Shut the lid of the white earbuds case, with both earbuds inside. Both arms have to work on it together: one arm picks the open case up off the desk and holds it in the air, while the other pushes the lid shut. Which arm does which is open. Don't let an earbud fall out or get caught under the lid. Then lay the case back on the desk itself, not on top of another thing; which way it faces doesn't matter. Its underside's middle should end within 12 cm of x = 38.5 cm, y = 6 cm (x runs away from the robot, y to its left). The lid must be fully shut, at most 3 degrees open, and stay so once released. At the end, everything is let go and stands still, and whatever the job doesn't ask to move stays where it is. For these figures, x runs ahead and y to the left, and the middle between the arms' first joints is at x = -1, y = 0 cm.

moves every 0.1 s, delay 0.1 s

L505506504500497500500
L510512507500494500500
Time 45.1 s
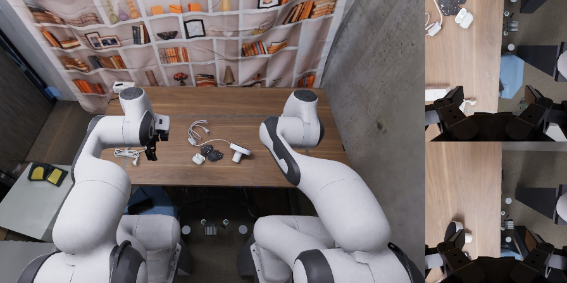C557 R570704369500600499496499400085e566619251 L441702370501600501503501400085e442620252

L524530518500485500500
L537548526499477500500
L546565532497472500500
L549574535496471499500
L548577537495470499500
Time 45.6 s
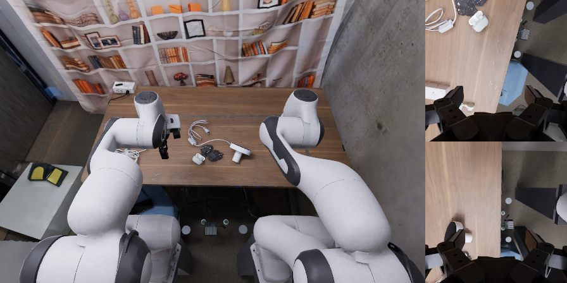C557 R570704369500600499496499400085e566619251 L451712377499600504525504403085e444617260

L546576537495469498500
L544575536495468498500
L543573537496468498500
L542575537497469498500
L539577536497469498500
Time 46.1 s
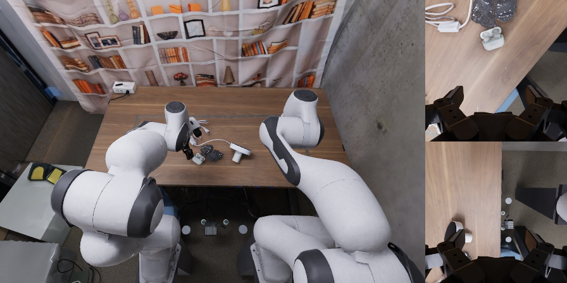C557 R570704369500600499496499400085e566619251 L468737389499600503560503420085e448612289

L531572530497477498500
L525567525497484498500
L515551518497491499500
L509538512498495499500
L504522509
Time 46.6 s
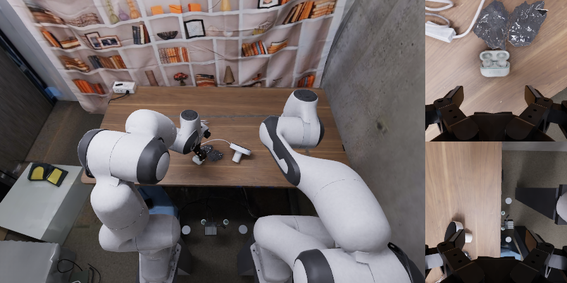C557 R570704369500600499496499400085e566619251 L478760396500600500578500437085e447617316

L502512506
L501506504
L501505503
L501505503
L501505502
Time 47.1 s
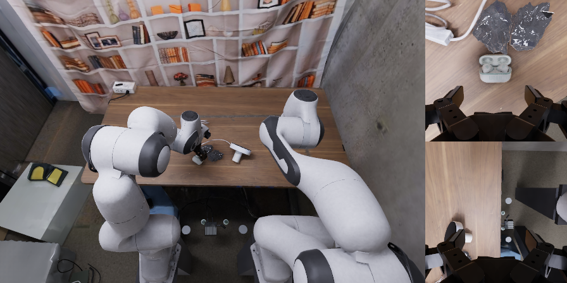C557 R570704369500600499496499400085e566619251 L478762398501600500578499438085e447619321

L501505502
L501505502
L501505502
L501505502
L501505502
L502505501
L502505501
L502504501
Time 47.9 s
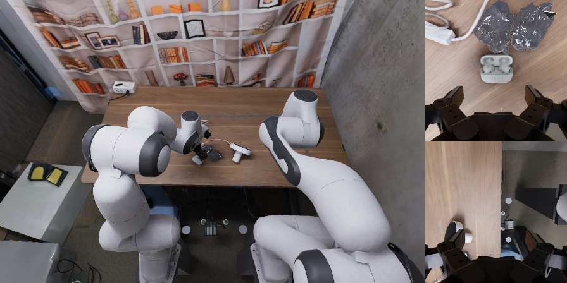C557 R570704369500600499496499400085e566619251 L478763398500600500579500438085e447619321

L502503501
L501502501
hold
hold
hold
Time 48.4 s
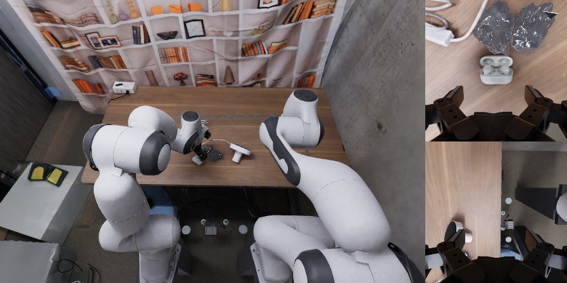C557 R570704369500600499496499400085e566619251 L478764398500600500579500438085e447620323

hold
L502507500
L503514500
L503524500
L503533500
L503534500499500500492
L503531501499500500492
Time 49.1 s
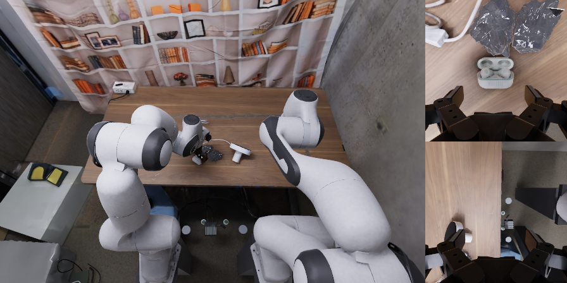C557 R570704369500600499496499400085e566619251 L479770398499600500579501438085e447622327

L503522502499500500492
L502514503
L501506503
L500500503
L500497502
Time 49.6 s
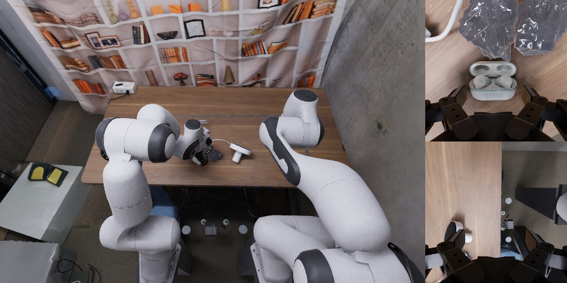C557 R570704369500600499496499400085e566619251 L479778398499600499579500438077e448627334

L500497502
L500497501
L500497501
L500497501
L500497501
L500497501
L500497500
L500498500
L499498499
L499498499
L499498499
L499498499
L499498499
L499498499
L499498499
L499498499
L499498499
L499498499
L499498499
L499498499
L499498499
L499498499
L499498499500500500460
L499498499500500500460
